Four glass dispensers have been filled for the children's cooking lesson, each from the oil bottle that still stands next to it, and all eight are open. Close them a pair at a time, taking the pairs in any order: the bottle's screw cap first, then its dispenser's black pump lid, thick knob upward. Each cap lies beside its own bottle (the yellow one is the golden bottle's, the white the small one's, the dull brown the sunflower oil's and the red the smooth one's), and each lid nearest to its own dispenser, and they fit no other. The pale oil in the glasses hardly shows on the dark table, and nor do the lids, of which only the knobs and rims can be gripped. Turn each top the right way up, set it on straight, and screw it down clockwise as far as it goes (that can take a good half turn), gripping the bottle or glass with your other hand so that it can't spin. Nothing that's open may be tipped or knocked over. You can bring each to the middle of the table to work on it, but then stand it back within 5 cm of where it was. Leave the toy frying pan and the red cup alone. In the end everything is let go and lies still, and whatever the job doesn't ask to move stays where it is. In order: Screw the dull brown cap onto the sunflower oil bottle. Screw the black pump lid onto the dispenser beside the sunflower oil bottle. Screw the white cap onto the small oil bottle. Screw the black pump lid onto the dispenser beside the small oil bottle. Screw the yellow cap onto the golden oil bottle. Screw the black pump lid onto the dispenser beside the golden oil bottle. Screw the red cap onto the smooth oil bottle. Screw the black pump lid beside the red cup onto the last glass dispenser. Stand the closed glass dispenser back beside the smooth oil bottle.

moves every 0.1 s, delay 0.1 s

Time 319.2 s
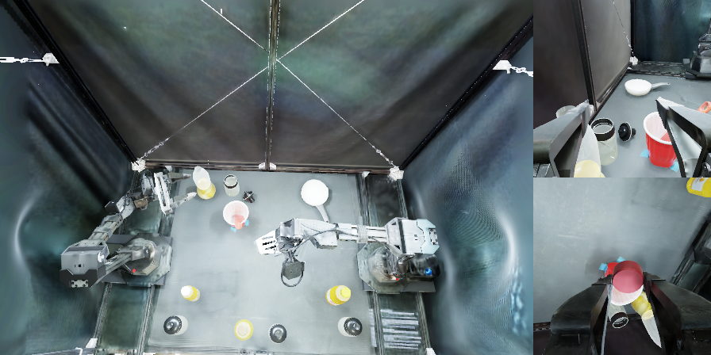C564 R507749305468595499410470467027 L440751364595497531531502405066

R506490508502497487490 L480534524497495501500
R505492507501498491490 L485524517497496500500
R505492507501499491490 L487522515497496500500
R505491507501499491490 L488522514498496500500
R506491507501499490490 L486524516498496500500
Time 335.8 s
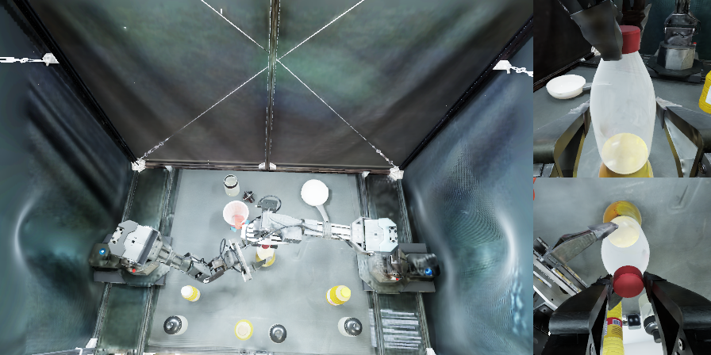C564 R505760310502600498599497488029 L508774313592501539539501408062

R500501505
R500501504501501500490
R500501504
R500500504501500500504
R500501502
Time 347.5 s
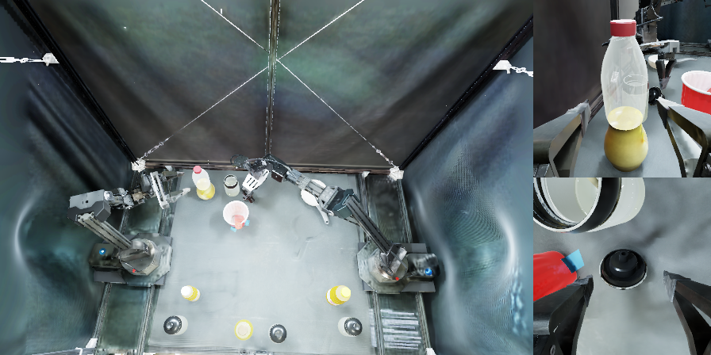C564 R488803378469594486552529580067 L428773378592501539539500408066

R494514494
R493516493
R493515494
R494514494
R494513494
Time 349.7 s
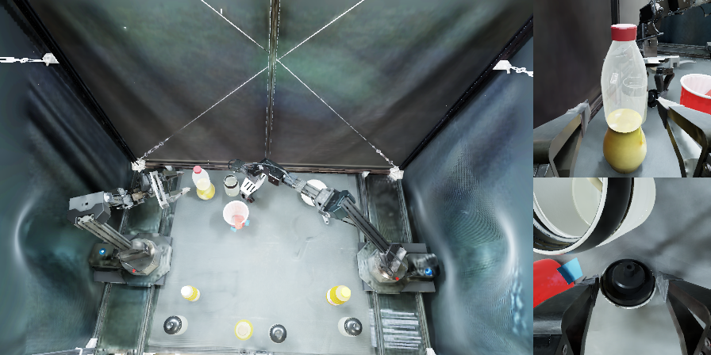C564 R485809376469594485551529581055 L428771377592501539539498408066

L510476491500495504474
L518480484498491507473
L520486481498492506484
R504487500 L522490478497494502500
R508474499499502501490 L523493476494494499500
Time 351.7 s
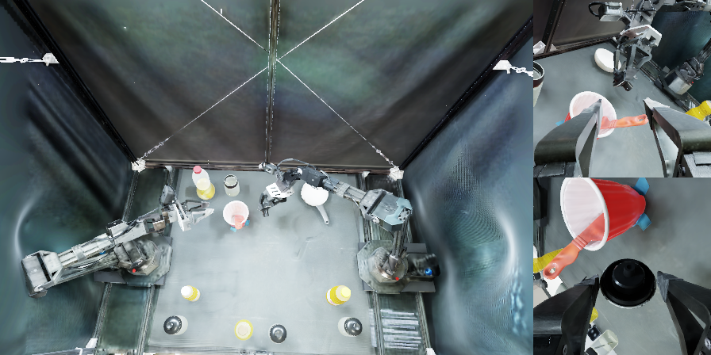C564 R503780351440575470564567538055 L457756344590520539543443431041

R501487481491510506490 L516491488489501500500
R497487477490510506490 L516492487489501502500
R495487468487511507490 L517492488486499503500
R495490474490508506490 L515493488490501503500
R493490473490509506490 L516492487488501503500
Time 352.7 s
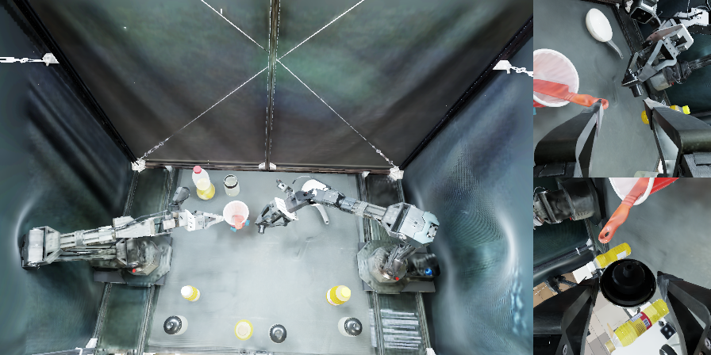C564 R500768330419552474555584495055 L467754333586540531549421463041

R487496475491507505490 L516493486489498505500
R487497478492507504490 L518491485486496506500
R490500486479513498490 L520491482484496508500
R494502491466517493490 L520491480484496508500
R497505498459520490490 L520491482483494509500
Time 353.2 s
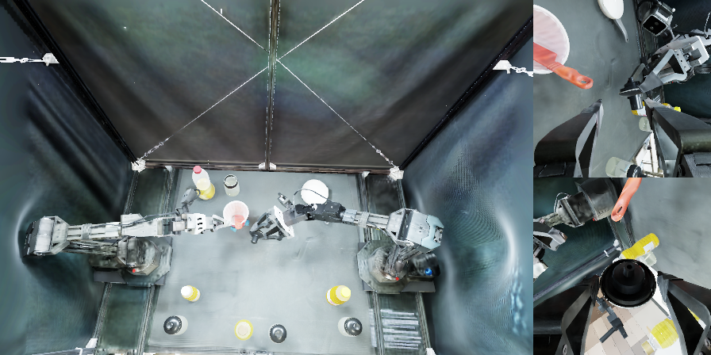C564 R496764321413543478548581467055 L473753326580554525559420487041

R499505500458520489490 L519491481484493509500
R499505500458519489490 L520493482485493509500
R498504499462517491490 L520494484487494508500
R498505498473512493490 L517495488490496506500
R498505498480508495490 L514498494495498503500
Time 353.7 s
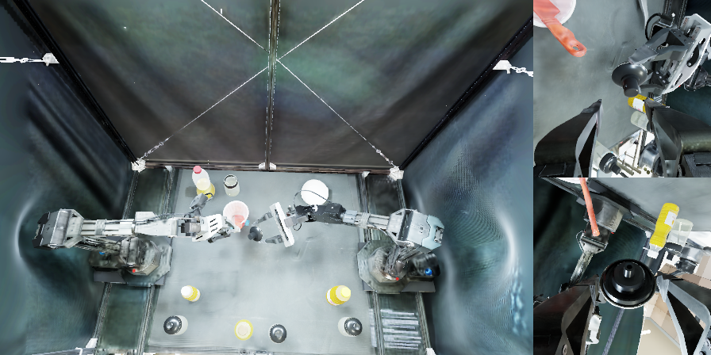C564 R496765322412542478538535415055 L480752319569570518569429514041

R498505497484506496490 L513499497
R498505497486505496490 L512500499
R499506497488505496490 L512499499
R498506497489504496490 L511498500
R498505496489504496490 L510498500501501499500
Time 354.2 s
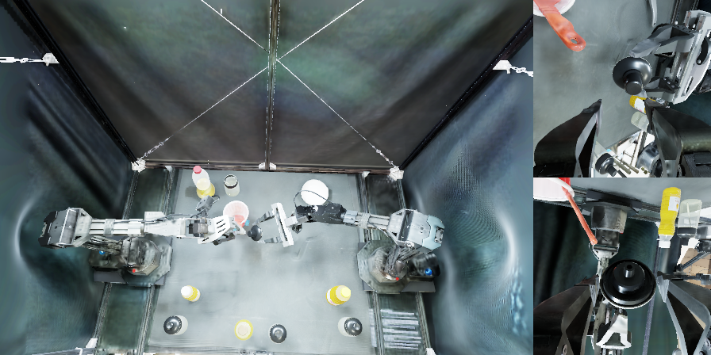C564 R496765322412542479529513405055 L484755318566573517571432518041

R498505497489504497490 L510498501
R498505497492502498490 L509497500
R498506497495501498490 L507494501
R498506497497500498490 L505492500
R498506498 L505492500
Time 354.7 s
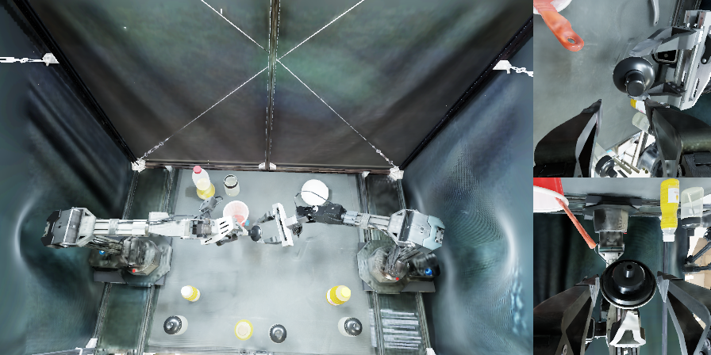C564 R496765321412542479524501403055 L485757318566573516571432517041

R498505497 L505492500
R498505497 L505492501
R498505498 L503494500
R498505499 L501497500
R498502500
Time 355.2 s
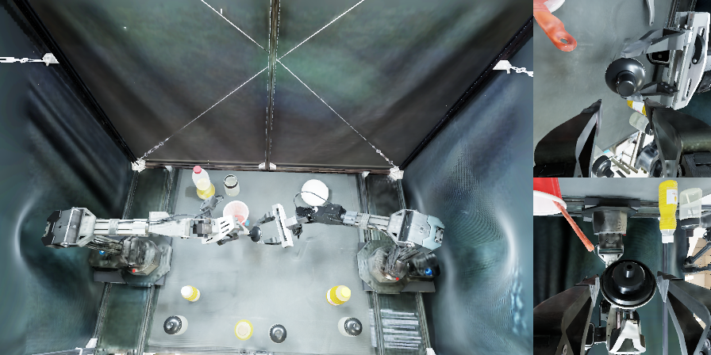C564 R496766321412542478524500403055 L486755318567572517570431517041

hold
hold
hold
hold
hold
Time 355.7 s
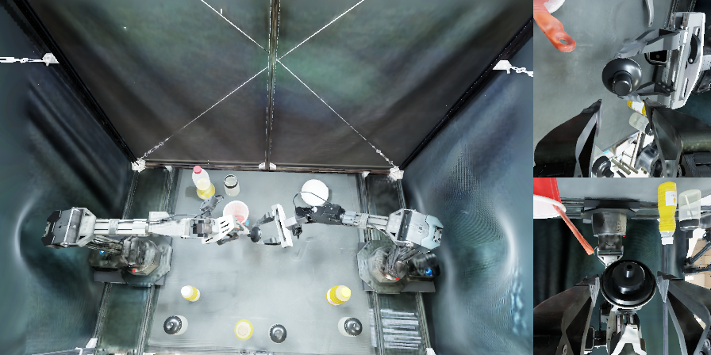C564 R496766321412543478524500403055 L487755318567572517570431517041

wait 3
L506505502497502502500
L512509503496503503500
L512511507495502503500
L510510507497500501500
L509509506
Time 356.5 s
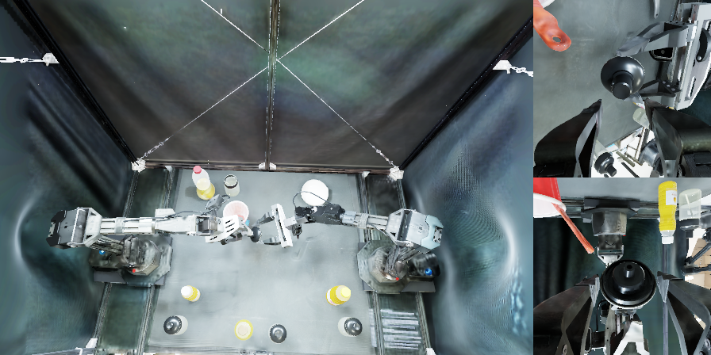C564 R496766321412542478524500403055 L490758318565575511573434516041

L508508504
L506509504
L505507505
L505507505
L505508505
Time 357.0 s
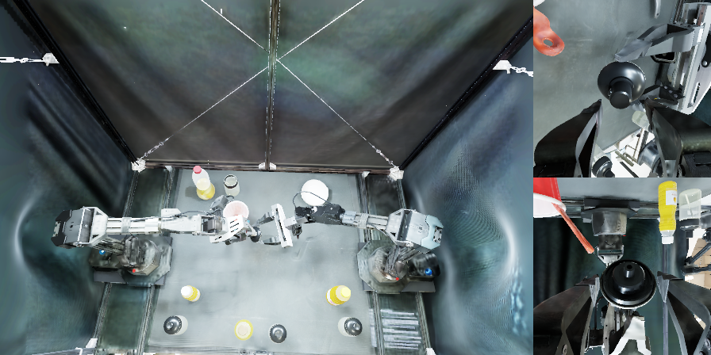C564 R496766321412542478524500403055 L493760318566575510573433516041

L504505505
L502503504
L501501505
L500502505
L500502505
L500501504
L499501504
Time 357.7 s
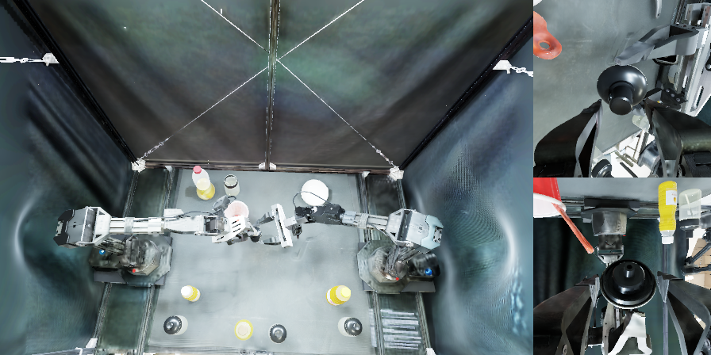C564 R496766321412542478524500403055 L494762319566575511573433517041

L500500502
hold
hold
hold
L500500501500500500460
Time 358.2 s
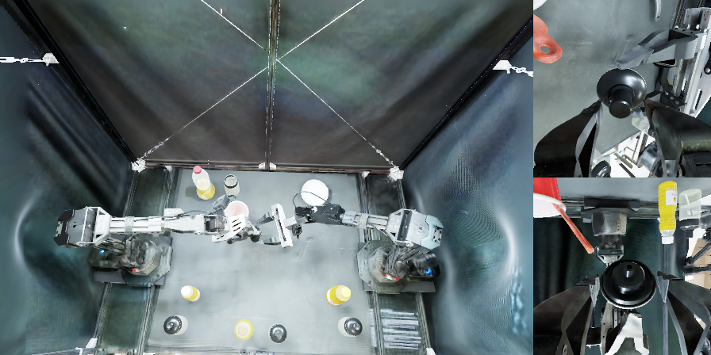C564 R496766321412542478524500403055 L494762319566574511573433517041

L499501500500500501460
L500500500500500500473
L501500500500500500478
L501500500500500500478
L501500500500500500478
R500500499500500500514
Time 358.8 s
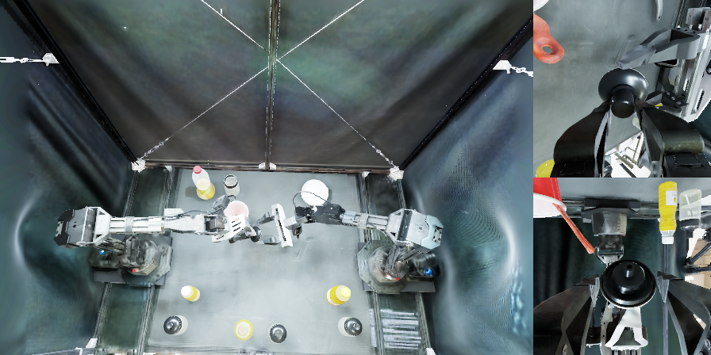C564 R496766321412543478524500403055 L494762319565575511573434517022

R500500499500500501514
R500500500500500501511
hold
R501502500
R501502500
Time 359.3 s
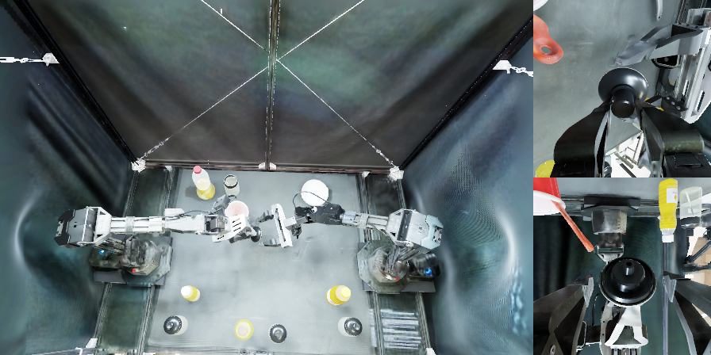C564 R495766321412542478524500403067 L494762319565575511573434517022

R501502500
R514496504
R528490507
R527486510501501500500
R522490516508501499500
R517497517515500497500
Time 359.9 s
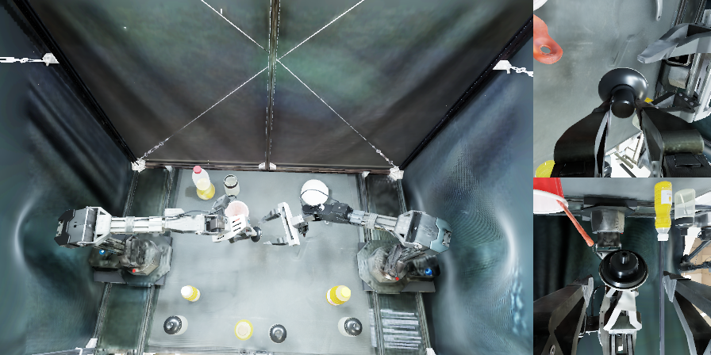C564 R502763322412543477526502403067 L494762319565575511573434517022

R513500520520500497500
R509502521521500497500
R507503521521500497500
R506503521522499497500
R505502521523499497500
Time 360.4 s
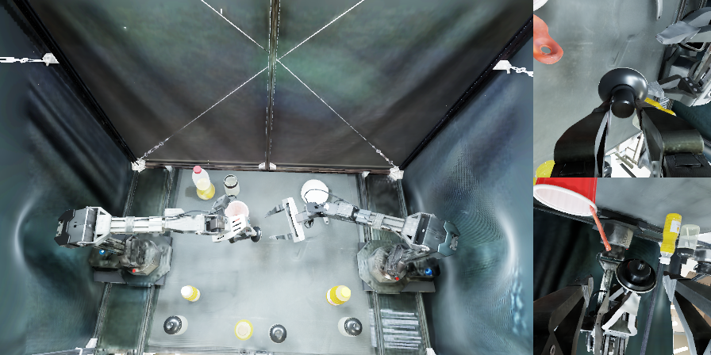C564 R507765328415552488529526408067 L494762319565575511573434517022

R504501521523499497500
R502500520522498497500
R501499520523497497500
R500499519523497497500
R499499518523496498500
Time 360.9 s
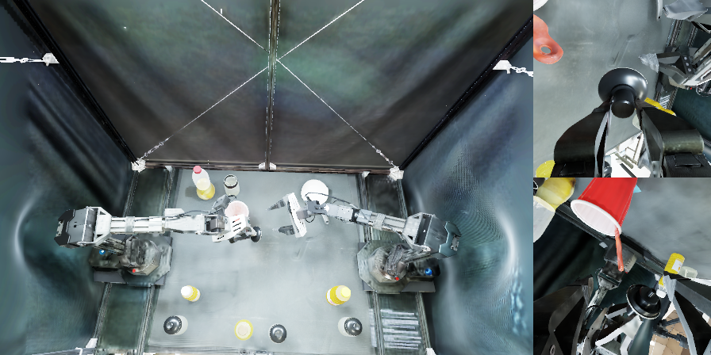C564 R509768337420560505535554423067 L494762319565575511573434517022

R498500517523496497500
R498502517522496497500
R497502517523496496500
R496502518523495496500
R496502518523495497500
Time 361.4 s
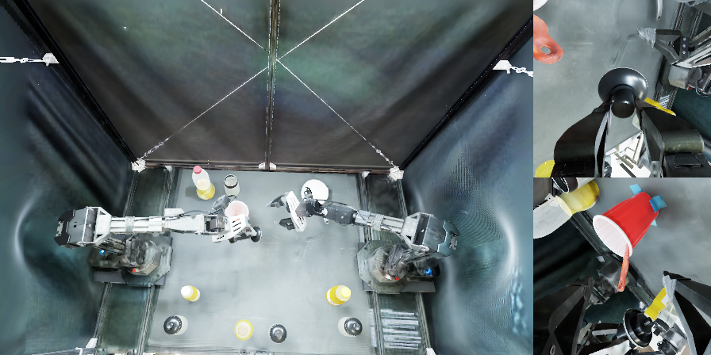C564 R509771344423561519544572446067 L494762319565575511573434517022

R495501518523494497500
R495501519522495497500
R495503517522494496500
R495503517522494496500
R494503517522493496500
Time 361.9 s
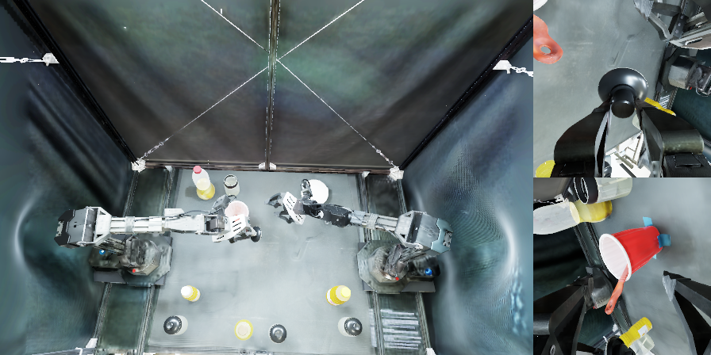C564 R509773350425559529552580472067 L494762319565575511573434517022

R493503517522493497500
R492502517523492497500
R492502517523491497500
R492502518522490497500
R491502519522490497500
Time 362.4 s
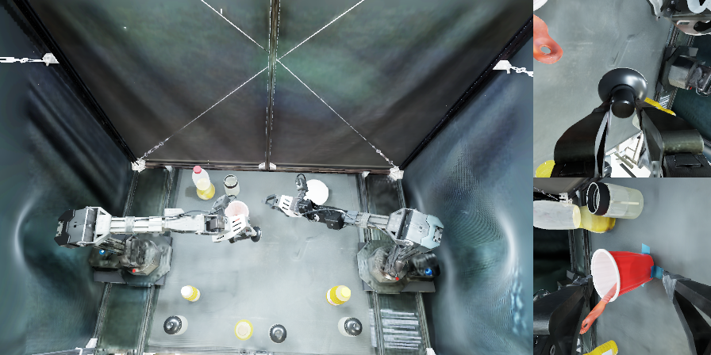C564 R506777356425554538561579507067 L494762319565575511573434517022

R492502521522491497500
R491501522522491498500
R489501521522491499500
R489501522522490499500
R488501521521489499500
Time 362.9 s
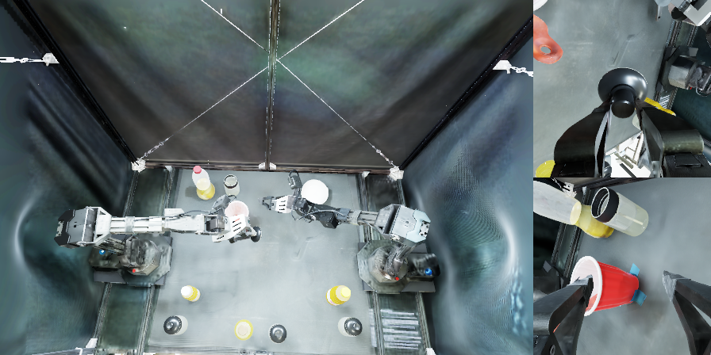C564 R503782362423548542562569536067 L494762319565575511573434517022

R488501521521489499500
R487501521521488500500
R485501521520488501500 L499497505500502504490
R485502521520488501500 L498494511500504509490
R485503520520487501500 L504499520500506514490
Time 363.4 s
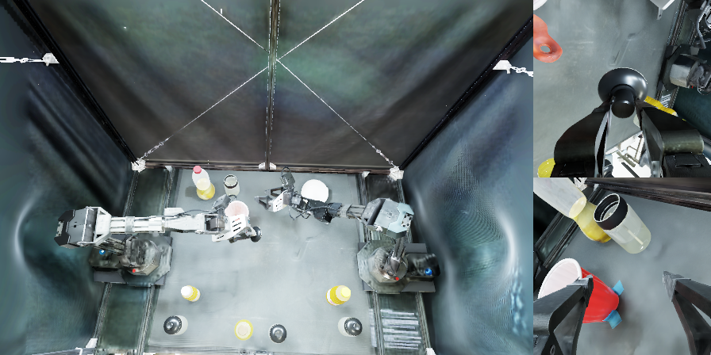C564 R498787369417540539556553564067 L494761320564576510575436515022

R484502519519486502500 L509506526499506518490
R484501519519486503500 L513509528499506520490
R484502519519486503500 L514509528499507520490
R483503518518485503500 L514508527499508520490
R482502518517485504500 L513508527499507519490
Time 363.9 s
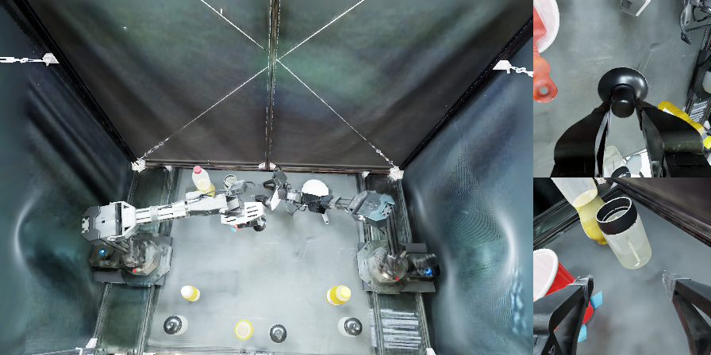C564 R492792375410531530540532586067 L498763330542591504591458506022

R483503518517485505500 L512507528499507519490
R484501517517485505500 L512507527499507519490
R489496512512490505500 L507504519500505513490
R490494511510491505500 L505503517500504511490
R490495510510492505500 L506501516500504510490
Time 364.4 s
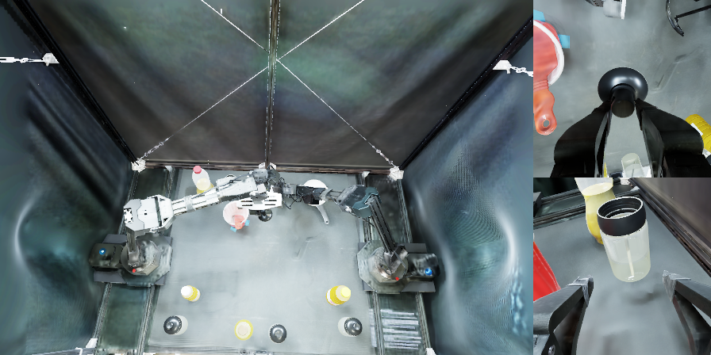C564 R486797380404523516520513597067 L504766341517598500598483497022

R491495511510492505500 L505502516500504510490
R493494510508494504500 L503500514500503508490
R493492510506496504500 L502499510500503506490
R493491508504497504500 L501498508500502504490
R492490507503498504500 L500498508500501504490
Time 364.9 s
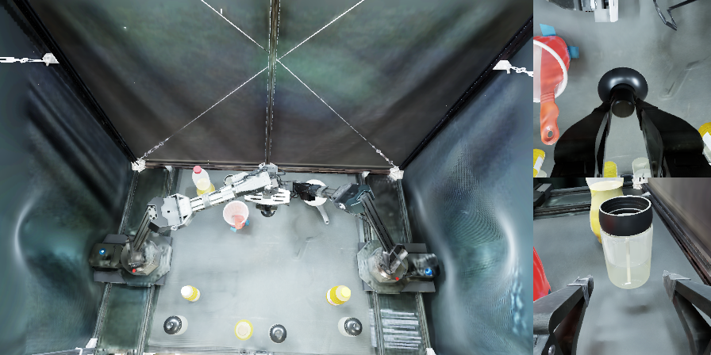C564 R482800382402520509510504599067 L507767345505600499600495492022

R492490507503498503500 L500498508500501504490
R492490507503498503500 L500498507500501504490
R492489506503498503500 L500498507500501503490
R495489505502499503500 L499497505
R497488504501500503500 L498497504
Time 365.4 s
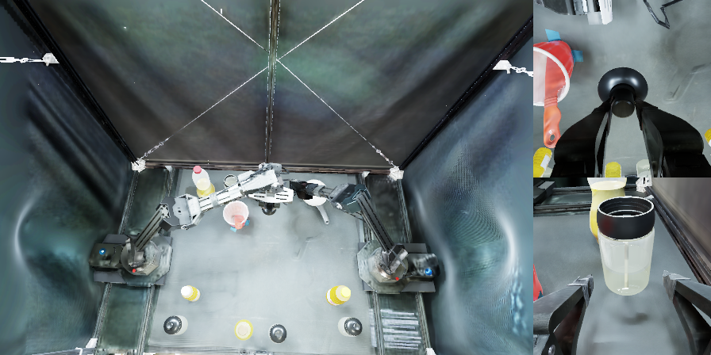C564 R479801383402518506506500600067 L508768347499600499599501490022

R498488503 L498496502
R499487504 L497496503
R499488503 L497496502
R499488503 L497496502
R499488503 L498496502
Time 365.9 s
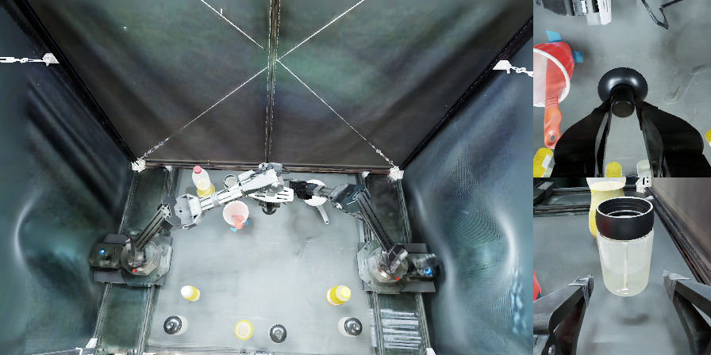C564 R479801383402518507507500600067 L508768348499600499599501490022

R499490503 L499496501
R500492502 L499496500
R500493502 L499496501
R500493502 L500497500
R500496502 L500497500
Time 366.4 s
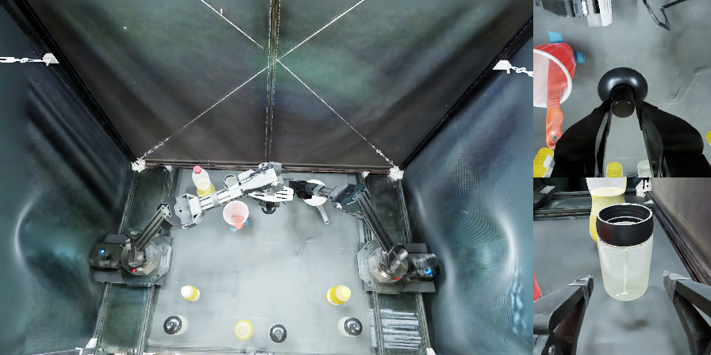C564 R478799383402516506506499600067 L507768348499600499599501490022

R500497502 L500497500
R500498501 L500497500
L500498500
hold
hold
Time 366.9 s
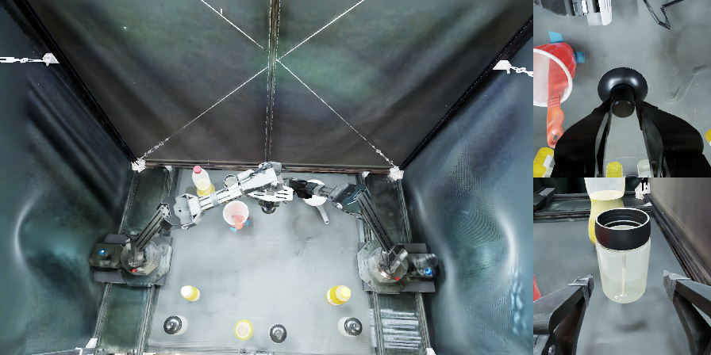C564 R478798384402516507507499600067 L507767348499600499599501490022

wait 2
R492501499
R484501498
R477506497
R473513493
R474517492
R477516492499498498500
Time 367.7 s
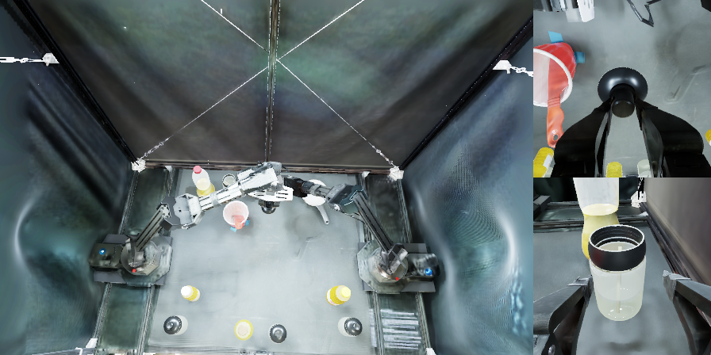C564 R472796386401514508508498600067 L507767348499600499599501490022

R484515494
R489515495
R494513494
R497513494
R497512493499499498480
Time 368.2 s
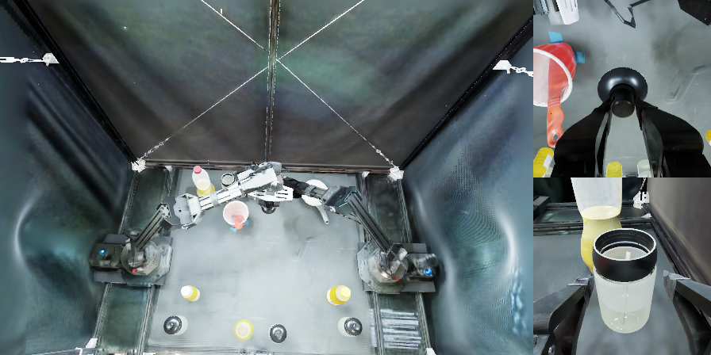C564 R466796386401514508508498600067 L507767348499600499599501490022

R497512493499499498480
R498513494499499498486
R498512493499499498486
R499512494499499498486
R500501495
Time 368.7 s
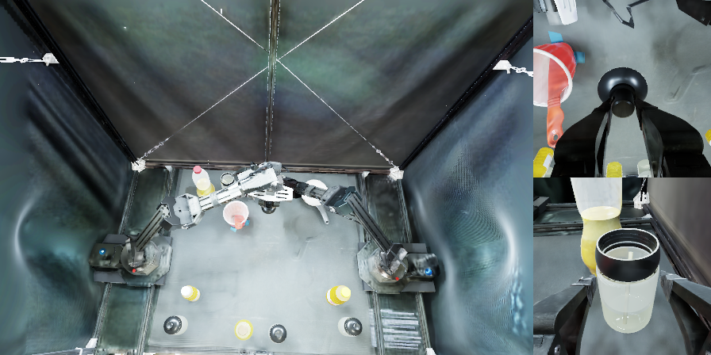C564 R466796386401514508507499600062 L507767348499600499599501490022

R500492495
R511487491
R521482489
R531484486501501500490
R538485488
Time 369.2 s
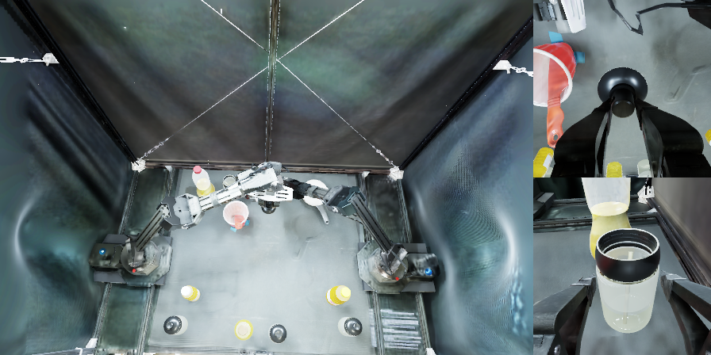C564 R471796381402518506506500600062 L507767348499600499599501490022

R538485489
R539485490500503502490
R540485489501503503490
R537485489501503503490
R535485485501502503490
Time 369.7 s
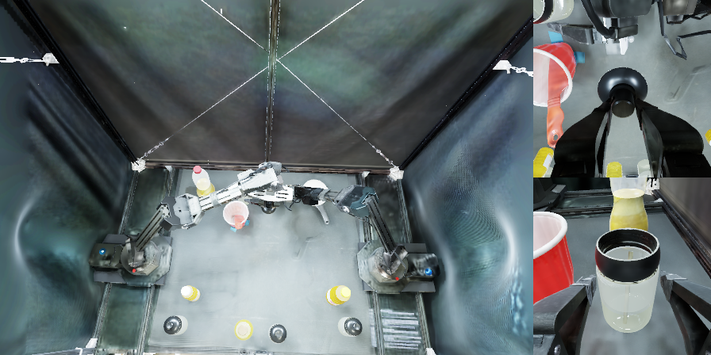C564 R485796373402519507507500600062 L507767348499600499599501490022

R535485482501503503490
R533484482501503503490
R532486480501503503490
R531487476501502503490
R528488475501502503490
